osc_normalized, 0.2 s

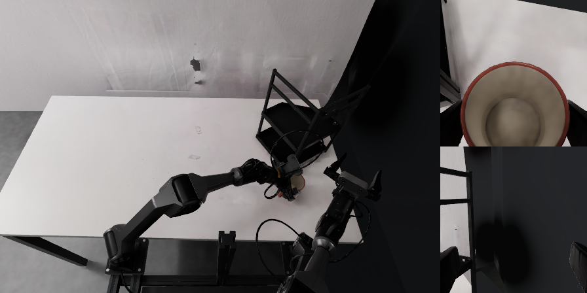R 215 -447 286, 79 -58 19, -59 -80 4, 99. L 248 -287 98, 18 -70 -69, -97 -25 1, 81. Camera -181 -2 951, 57 -1 -82, 1 -100 2

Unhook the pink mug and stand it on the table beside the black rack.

[-0.003, -0.004, 0.000, 0.000, 0.000, -0.005, -1.00, -0.002, -0.005, -0.014, -0.002, -0.001, -0.007, 0.20]
